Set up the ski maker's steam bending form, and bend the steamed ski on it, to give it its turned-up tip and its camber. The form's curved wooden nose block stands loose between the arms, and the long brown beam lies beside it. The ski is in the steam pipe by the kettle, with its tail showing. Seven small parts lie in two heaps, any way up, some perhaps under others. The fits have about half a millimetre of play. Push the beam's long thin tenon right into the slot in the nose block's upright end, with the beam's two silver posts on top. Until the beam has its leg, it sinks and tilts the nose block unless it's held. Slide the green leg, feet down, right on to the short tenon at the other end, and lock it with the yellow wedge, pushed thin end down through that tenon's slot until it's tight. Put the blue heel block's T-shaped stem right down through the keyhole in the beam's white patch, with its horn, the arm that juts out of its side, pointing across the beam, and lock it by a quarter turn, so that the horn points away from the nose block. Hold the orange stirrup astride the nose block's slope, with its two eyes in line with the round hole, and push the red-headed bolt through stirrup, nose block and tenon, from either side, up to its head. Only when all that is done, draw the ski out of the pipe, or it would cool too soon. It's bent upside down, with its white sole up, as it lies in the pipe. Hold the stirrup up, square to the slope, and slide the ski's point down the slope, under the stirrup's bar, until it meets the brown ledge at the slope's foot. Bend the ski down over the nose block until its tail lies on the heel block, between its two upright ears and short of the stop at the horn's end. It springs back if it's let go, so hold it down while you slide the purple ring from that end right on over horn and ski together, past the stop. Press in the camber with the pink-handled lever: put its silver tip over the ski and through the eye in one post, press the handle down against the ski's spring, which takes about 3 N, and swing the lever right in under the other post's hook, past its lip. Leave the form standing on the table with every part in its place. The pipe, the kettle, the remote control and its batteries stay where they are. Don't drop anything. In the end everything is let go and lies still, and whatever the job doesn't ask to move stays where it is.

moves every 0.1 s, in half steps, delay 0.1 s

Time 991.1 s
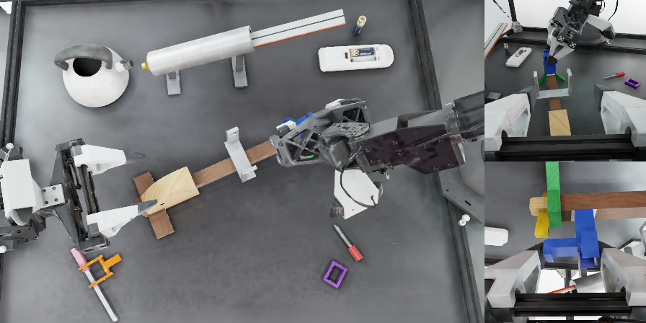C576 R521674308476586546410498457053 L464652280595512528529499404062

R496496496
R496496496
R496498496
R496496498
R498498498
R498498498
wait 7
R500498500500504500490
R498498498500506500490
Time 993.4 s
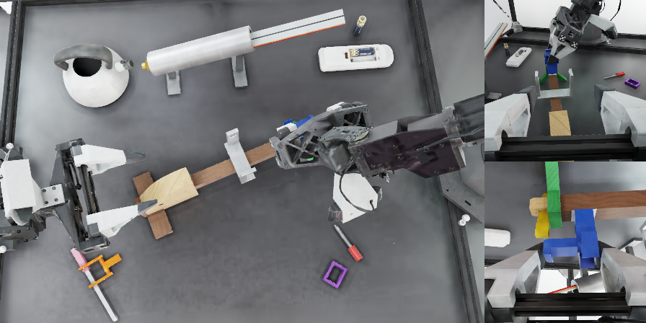C576 R521674307477586547408497461053 L464652280595512528529499404062

R496500504
hold
hold
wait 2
R500500502500500500514
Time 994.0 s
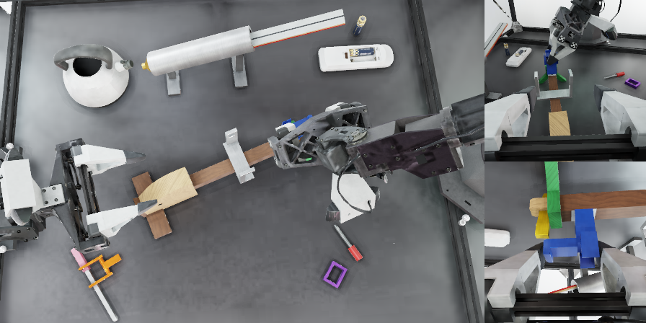C576 R521674307477585547408497461053 L464652280595512528529499404062

R500500500500500500511
R502500500500500498508
R504502500
R504504500
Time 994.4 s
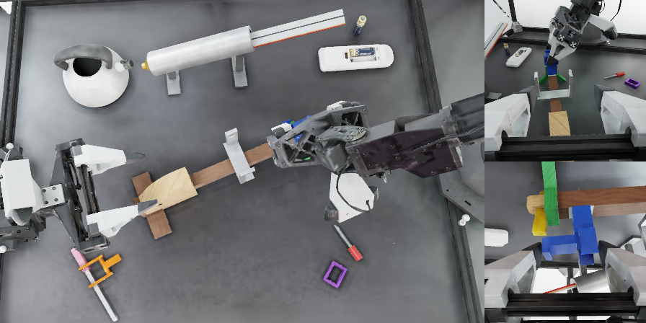C576 R520673307477585547408496461062 L464652280595512528529499404062

R504504500
R503474488500498502500
R499442476500498508500
R503432474500498506500
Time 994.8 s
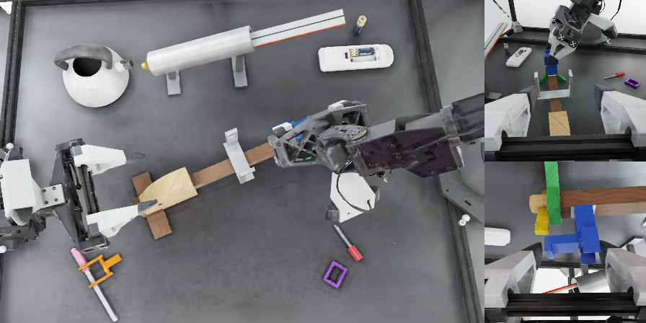C576 R521670307477585547408496462062 L464652280595512528529499404062

R509436476500498500500
R511456487
R511470491500500498500
R504482492
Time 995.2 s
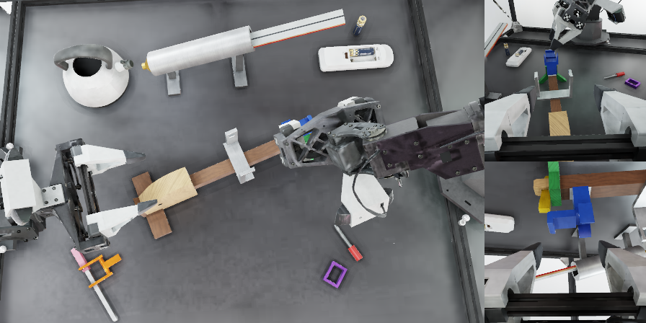C576 R522663305478585547408497462062 L464652280595512528529499404062

R500486492
R498490494
R498492494
R498492494
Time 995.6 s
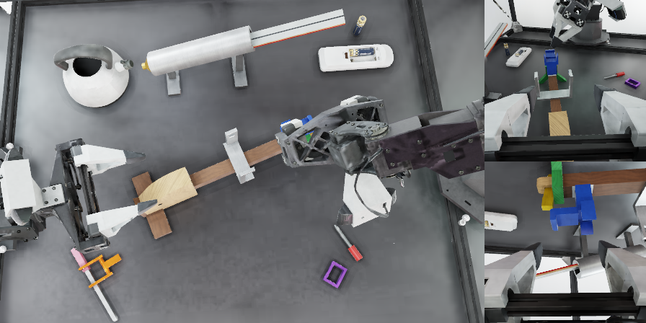C576 R523662305478585547408497462062 L464652280595512528529499404062

R498494494
R500496496
hold
hold
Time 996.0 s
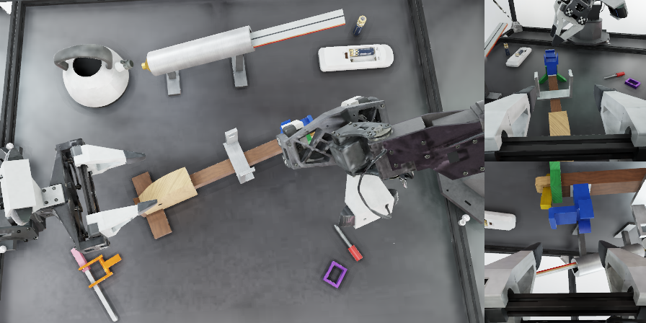C576 R523661304477585547408497461062 L464652280595512528529499404062

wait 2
R525522449496494496500 L501504484529500514500
R552546399492488492500 L502506468559502525500
R565558371493486490494 L502510460570504534500
R567556374495488490494 L500514468570500538500
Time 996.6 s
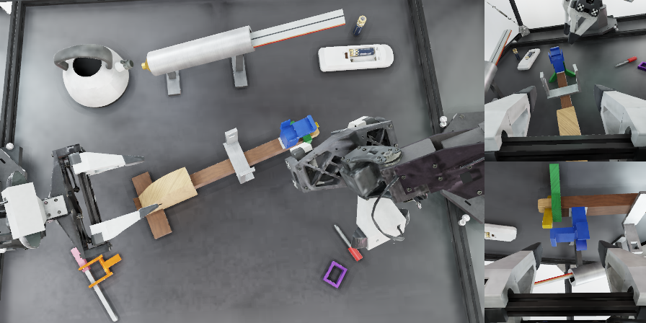C576 R528666289476587542410497456060 L464653277594516532526532409062

R565554381495490490492 L495520482568496544500
R565556383497490490495 L495520486565496548500
R567556383499490490493 L493522486563496552496
R570554386501490490495 L491524487561496555500
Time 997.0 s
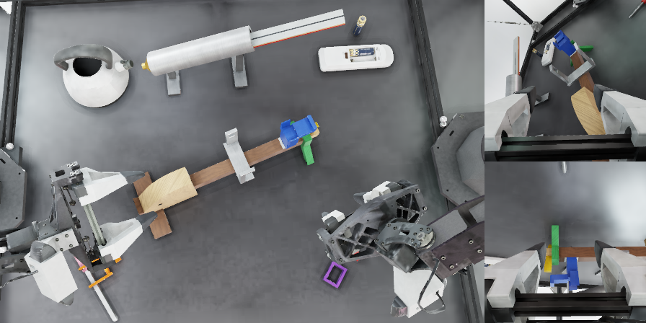C576 R539673267476590537413498450051 L462657275586527543510575435061

R565546403500492492494 L491524485555498559500
R555538417500496496500 L491524487549500561500
R537528446 L489524487543502564500
R524518467500502498500 L489522485538504568500
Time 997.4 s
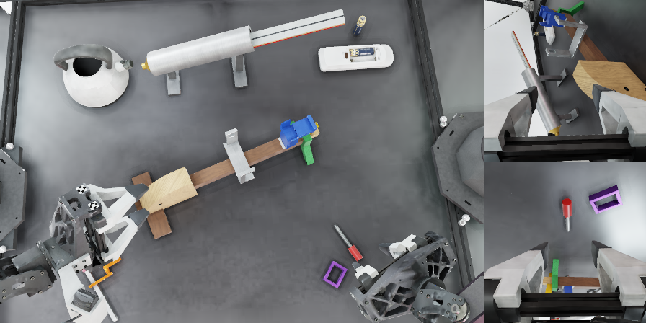C576 R549679250477591535416500446046 L460661275572541556474590466059

R511512489 L489522483530508572495
R504508500 L489522481524508573495
R502508504 L489522483514510575500
R502508504 L489522487510512575500
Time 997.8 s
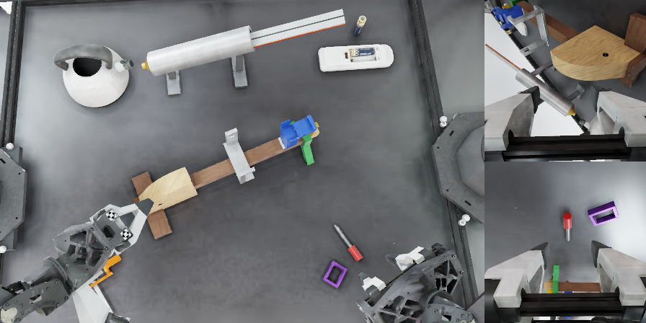C576 R550680249477591535416500446046 L457665272551560561431571488055

R502508504 L489522487500518574500
R502506504 L489522483494522576500
R500506504 L489520479486526573500
R500504502 L489522477480530573500
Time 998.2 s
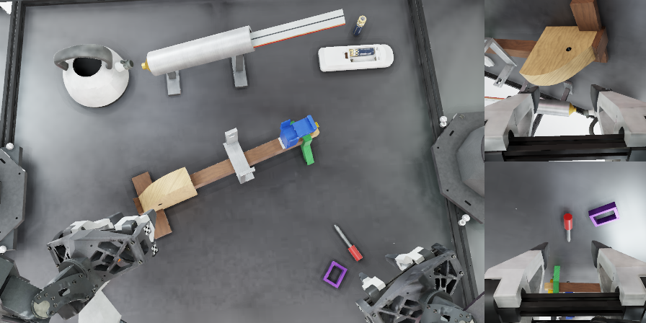C576 R550680249478591536415500447046 L455668271525579556404529503055

L489522477470534568495
L487524477464536566495
L485522477459540560500
L485522475453542555500
